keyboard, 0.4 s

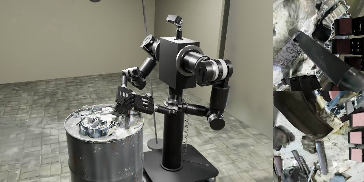R -106 832 1833, 53 84 -14, -75 38 -54, 64, tips -28 90 163, -16 149 175, -24 181 160, -22 199 131. L -55 695 1596, -66 -28 70, 75 -27 60, 28, tips -24 -98 157, -25 -148 162, -41 -142 118, -40 -161 92. Camera 872, 0 34 94, 100 0 0

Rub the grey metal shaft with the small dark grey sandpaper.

R> a1 f1 s11 q12 x1 index 1 -1 -1 L> x1
